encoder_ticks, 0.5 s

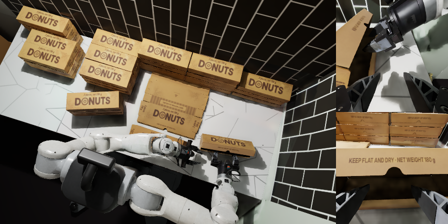R joints -74 12 4 -96 90 -42 10, 300 -504 58, 85 12 -50, 15 -99 0, 79. L joints 64 -101 -16 -77 -12 38 -16, 226 -379 64, 4 -83 -56, -100 -5 0, 45. Camera 120 -238 1412, 21 7 -97, 33 -94 0
1208,2182,2090,957,3066,1571,2159,79,2774,897,1862,1173,1917,2480,1870,45

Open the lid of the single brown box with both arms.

1207,2157,2092,977,3062,1571,2153,80,2734,895,1836,1188,1906,2484,1838,45
